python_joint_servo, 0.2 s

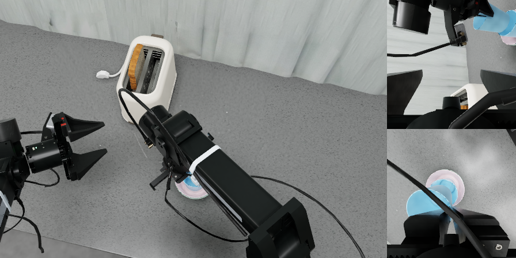R joints 43 124 108 -72 8 -1, 324 20 179, 8 -8 -99, -69 71 -11, 3. L joints 21 84 48 -16 74 -53, 340 204 287, 50 -84 -23, -34 6 -94, 83. Camera 64 -4 991, 41 2 -91, 9 -100 2
right.servo_j([0.756, 2.157, 1.885, -1.262, 0.139, -0.016])
right.gripper.move(0.003)
left.servo_j([0.371, 1.464, 0.844, -0.277, 1.297, -0.920])
left.gripper.move(0.083)

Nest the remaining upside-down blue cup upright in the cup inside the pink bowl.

right.servo_j([0.757, 2.158, 1.887, -1.265, 0.141, -0.013])
right.gripper.move(0.000)
left.gripper.move(0.084)
